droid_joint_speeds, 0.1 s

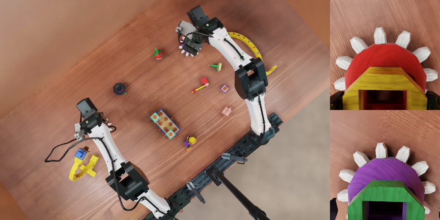R joints -7 135 113 -54 -8 -31, 513 -286 58, 23 11 -97, 43 -90 0, 86. L joints -2 132 106 -60 -14 -69, 461 275 59, 8 24 -97, 93 -38 -1, 57. Camera 253 65 1273, 7 -6 -100, -61 -79 0

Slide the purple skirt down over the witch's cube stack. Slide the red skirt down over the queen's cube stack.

[0.00, 0.00, 0.02, -0.01, 0.00, 0.00, 0.05, 0.00, 0.00, 0.00, 0.00, 0.00, 0.00, 0.83]
